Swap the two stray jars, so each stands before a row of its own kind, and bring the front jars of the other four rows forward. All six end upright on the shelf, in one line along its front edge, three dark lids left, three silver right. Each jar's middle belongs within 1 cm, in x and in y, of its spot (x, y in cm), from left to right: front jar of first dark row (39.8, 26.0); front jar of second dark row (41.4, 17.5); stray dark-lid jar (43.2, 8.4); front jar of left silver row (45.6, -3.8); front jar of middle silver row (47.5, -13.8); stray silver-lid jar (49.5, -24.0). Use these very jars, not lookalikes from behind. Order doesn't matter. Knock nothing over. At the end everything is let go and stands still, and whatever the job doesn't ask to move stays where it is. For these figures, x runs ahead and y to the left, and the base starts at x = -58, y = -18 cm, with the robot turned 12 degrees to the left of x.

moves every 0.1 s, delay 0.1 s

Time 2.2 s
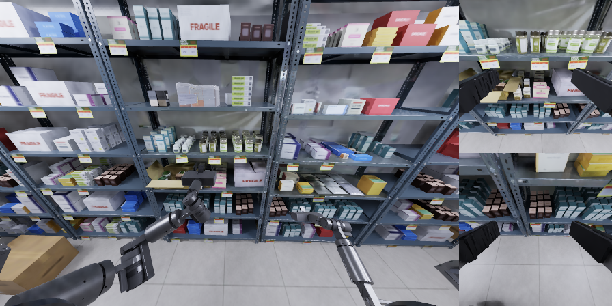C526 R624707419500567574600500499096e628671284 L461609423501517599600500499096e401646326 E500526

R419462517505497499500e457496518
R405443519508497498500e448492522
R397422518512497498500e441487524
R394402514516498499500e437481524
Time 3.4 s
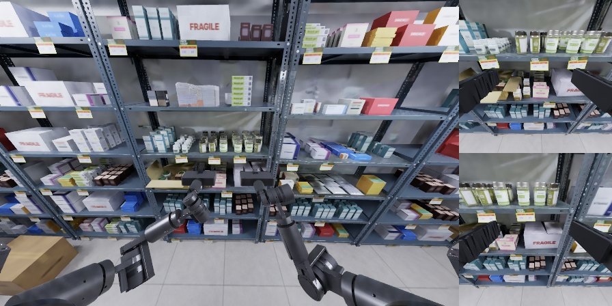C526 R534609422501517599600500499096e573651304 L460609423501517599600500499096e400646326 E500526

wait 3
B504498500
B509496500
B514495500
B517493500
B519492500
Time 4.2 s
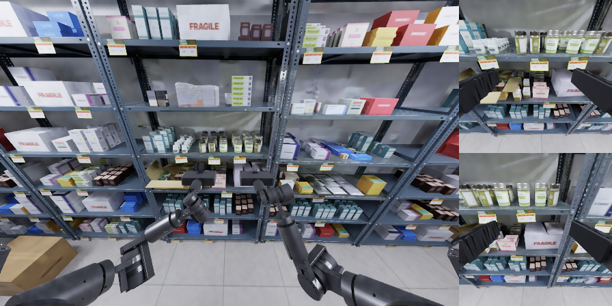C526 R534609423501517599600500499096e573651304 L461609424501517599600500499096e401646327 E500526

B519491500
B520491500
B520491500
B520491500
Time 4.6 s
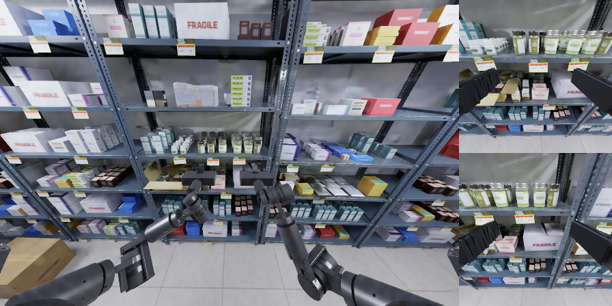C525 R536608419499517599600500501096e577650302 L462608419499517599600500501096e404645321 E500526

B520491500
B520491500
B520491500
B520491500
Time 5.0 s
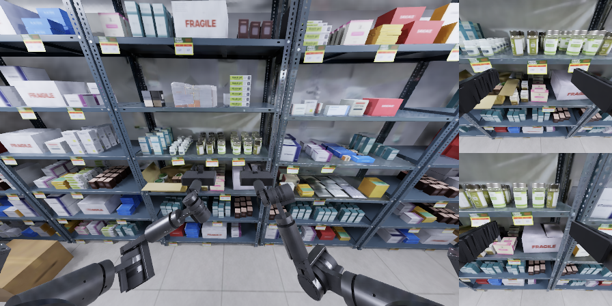C526 R538609418501517599600500499096e577652300 L464609419500517599600500500096e405646322 E500526

B520491500
B520491500
B520491500
B520491500
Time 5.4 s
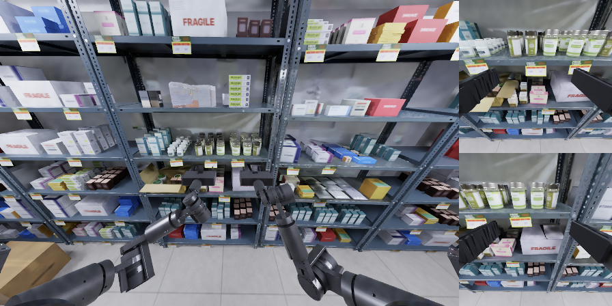C527 R538616421501517599600500499096e577658303 L464615422501517599600500499096e404652325 E500526

B520491500
B520491500
B520490500
B519490500
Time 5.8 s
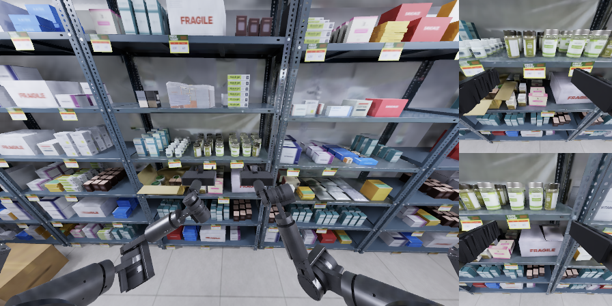C526 R536610420500517599600500500096e576652302 L462610420500517599600500500096e403647323 E500526

B519490500
B519491500
B520491500
B520491500
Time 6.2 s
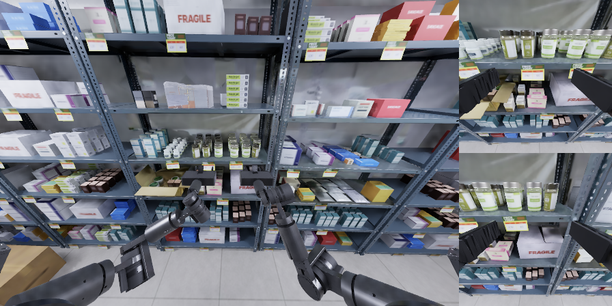C527 R535611420500517599600500500096e574653302 L461611421500517599600500500096e402648323 E500526

B520491500
B520491500
B520491500
B520491499
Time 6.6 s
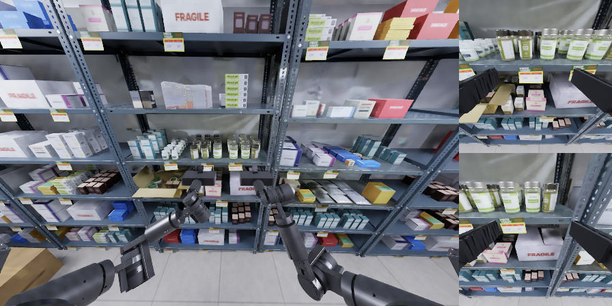C526 R537609421500517599600500500096e577652303 L463609421500517599600500500096e404646323 E500526

B520491500
B520491500
B520491500
B520491500
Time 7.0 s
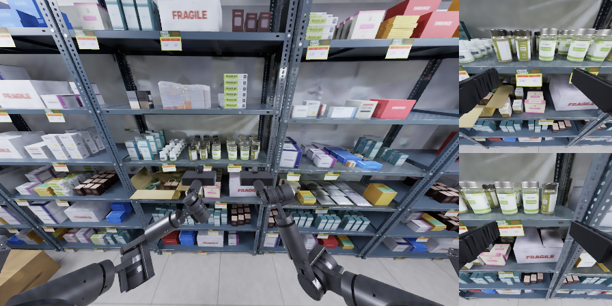C527 R535607420501517599600500499096e573649302 L461607421501517599600500499096e401644325 E500526

B520491500
B520491500
B520491500
B519491500
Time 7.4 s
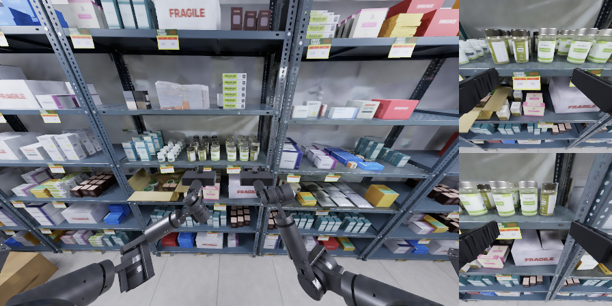C527 R536611419501517599600500499096e575653301 L462611420501517599600500499096e402648323 E500526

B519491500
B519491500
B520491500
B520490500
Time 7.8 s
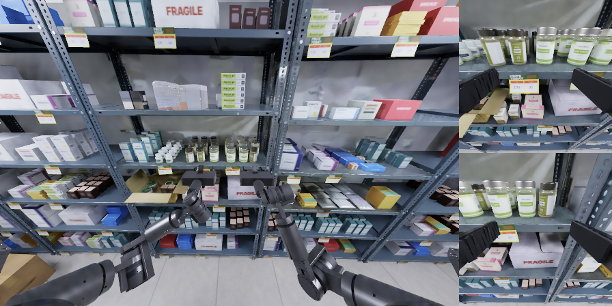C526 R536608420501517599600500499096e575651302 L462608421500517599600500500096e403645324 E500526

B520490500
B520490500
B520491500
B520491500
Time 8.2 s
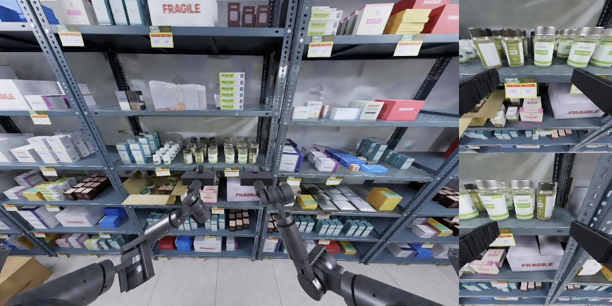C527 R536607423500517599600500500096e576649305 L462606424500517599600500500096e403643326 E500526

B520491500
B520491499
B520491500
B520491500
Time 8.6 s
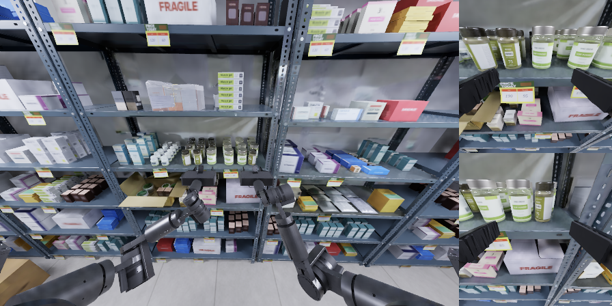C527 R532610421500517599600500500096e572652303 L458609421500517599600500500096e399646324 E500526

B520491500
B519491500
B519491500
B519491500
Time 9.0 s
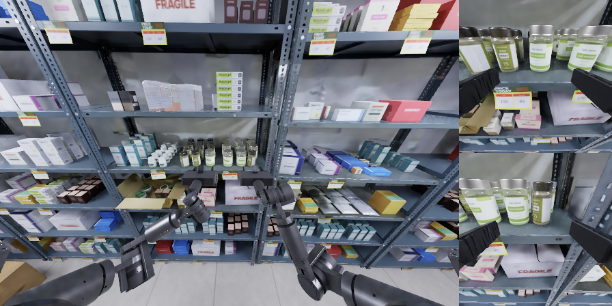C526 R535610421500517599600500500096e576653304 L462610422500517599600500500096e403647324 E500526

B520491500
B520491500
B520491500
B520491500
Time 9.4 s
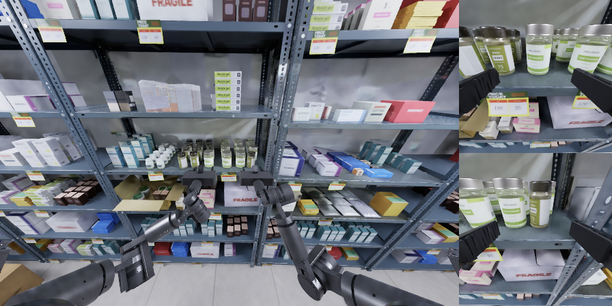C526 R535611420501517599600500499096e575653302 L461611421500517599600500500096e402648323 E500526

B515492500
B511494500
B506496500
hold
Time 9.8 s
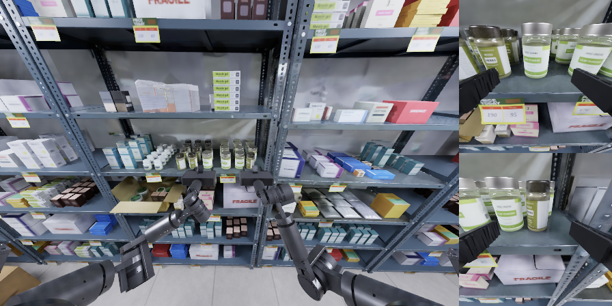C527 R533611421501517599600500499096e572653302 L460610422501517599600500499096e400647325 E500526

hold
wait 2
R501503505500500500494 L500502506499500500494
R501505510500500500494 L500504511499500500494
R502506512500500499488 L500503513
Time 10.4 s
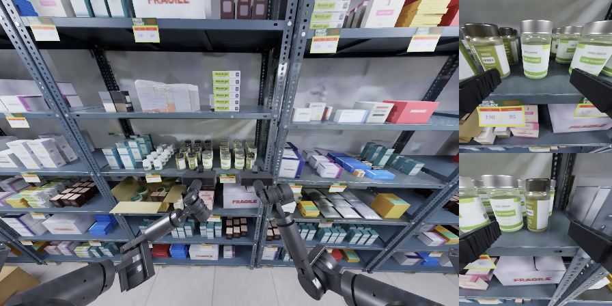C527 R533611422501517599600500499092e573653303 L460611423501518598600500499092e400647325 E500526

R502506512500500499488 L500503513
R502505512500500500488e509499511 L500503513
R502505512500500500488e509499512 L500503513
R503505512500501500488 L500503513
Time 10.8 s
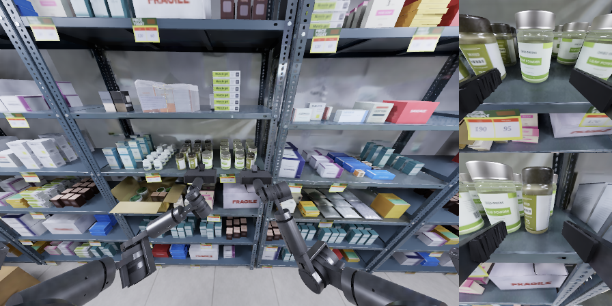C527 R534614427501517599600499499073e575652307 L460612429501518598600500499091e399645327 E500526

R502505512500501500491 L500503513
R501503513 L500503513
R501502513 L499502513
R501501512 L499501513
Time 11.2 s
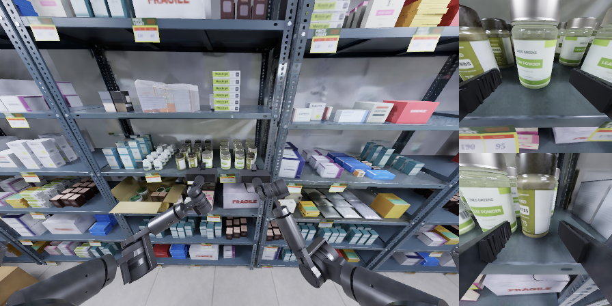C527 R534616433501517599600499499063e577651310 L460614435501518598600500499091e399644329 E500526

R501501511 L500501512
R500501510 L500501510
R500501509 L499501509
R501501509 L499500508
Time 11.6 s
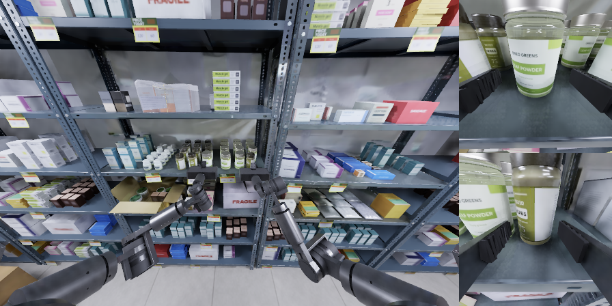C527 R534616437501517599600499499063e577649312 L460614440501518598600500499091e399642330 E500526

R501500508 L500500508
R500499504 L500500505
R500500504 L500500504
R500500506 L500500506
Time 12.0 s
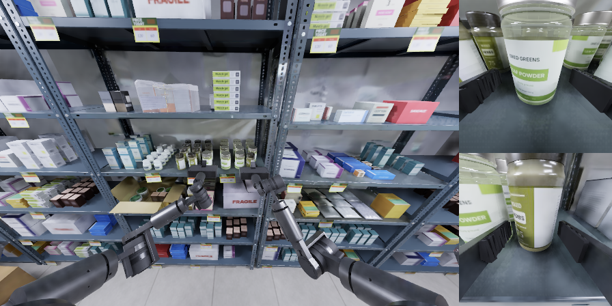C527 R535616440502517599600499499063e577648314 L460614443500518598600500499091e399641331 E500526

R501500505 L500500505
R501500505 L500500504
R500500505 L500500504
R500500504 L500500504
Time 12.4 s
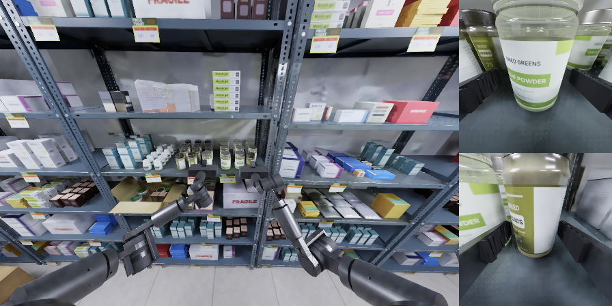C527 R535616443501517599600499499063e577647316 L460615445500518598600500499091e399640332 E500526

R501500504 L500500504
R501500504 L500500504
R500500503 L500500503
R500500501500500500494 L500499501500500499494
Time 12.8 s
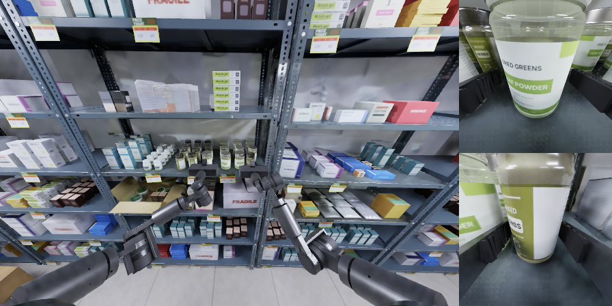C527 R535617444502517599600499499063e577646317 L460615447500518598600500500091e399639333 E500526

R500500500500500500494 L500499500500500499494
R500500500500500500488 L500500500500500500488
R500500500500500500488 L500500500500500500488
R500500500500500500488 L500500500500500500488
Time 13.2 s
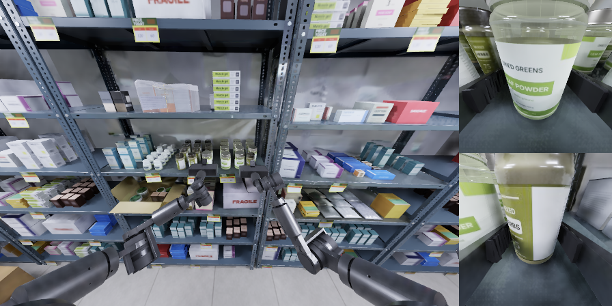C527 R535616444501517599600499499055e577646317 L460614447500518598600500500077e400639333 E500526

R500500500500500500494 L500500500500500500488
R500500500500500500494 L500500500500500500488
R500500500500500500494 L500500500500500500488
R500500500500500500504 L500500500500500500488
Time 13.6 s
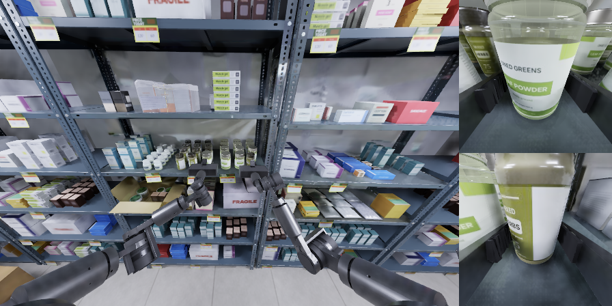C527 R535616444501517599600499499055e577646317 L460614447500518598600500500066e400639333 E500526

L500500500500500500494
L500500500500500500494
R500498500 L500499500500500500494
R500497500 L500497500500500500504
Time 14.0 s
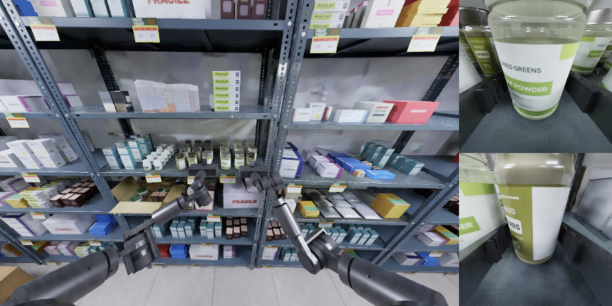C527 R535616444502517599600499499055e577646317 L460614447501518598600500500065e400639333 E500526

R500492500 L500492500
R500488500 L500488500
R500493500 L500493500
hold
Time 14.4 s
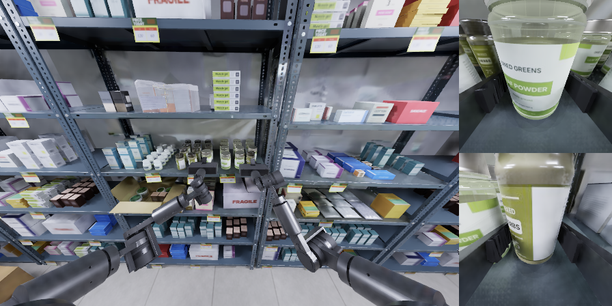C527 R535613444502517599600499499055e577645318 L460611447501518598600500499065e400638334 E500526

hold
hold
R500500494 L500500494
R500500488 L500500488
R499500487 L500501487
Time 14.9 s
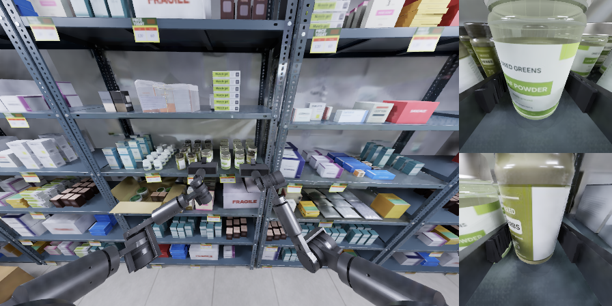C527 R535613443502517599600499499055e577645317 L460611445501518598600499500065e400638333 E500526

R499500487 L500500487
R500501486500500501500 L501500486
R500501486 L501501486
R499501487 L502501487
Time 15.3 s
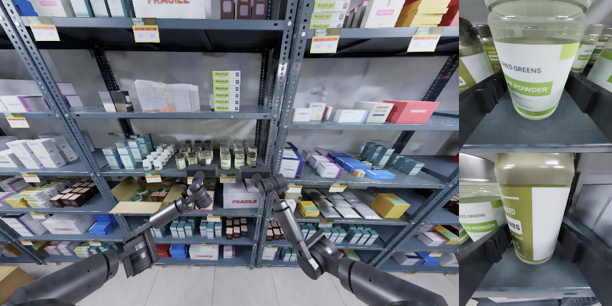C527 R535613437501517599600500498055e576648313 L460611439500518598600499500065e400641331 E500526

R499500487 L503500488500501501500
R500500486 L503500487
R500501486 L503501487
R499501486 L504501487
